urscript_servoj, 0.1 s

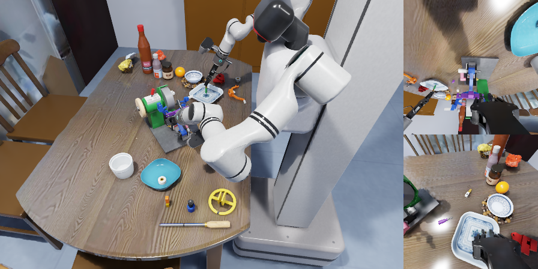R joints 1 73 -115 -111 -143 -64 227, 301 -376 68, 39 -9 -92, -19 -98 1, 19. L joints -37 -86 139 103 145 33 -30, 387 7 144, 47 -60 -65, 76 65 -4, 22. Camera 158 725 807, 11 -70 -71, -99 -15 -1
servoj([0.0129, 1.2691, -2.0137, -1.9421, -2.4984, -1.1141, 3.9617]) # right
rq_move(180) # right
servoj([-0.6437, -1.4994, 2.4323, 1.7957, 2.5228, 0.5770, -0.5221]) # left
rq_move(169) # left

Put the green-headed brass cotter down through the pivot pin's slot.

servoj([0.0103, 1.2863, -2.0256, -1.9185, -2.5161, -1.0919, 3.9525]) # right
rq_move(184) # right
rq_move(172) # left
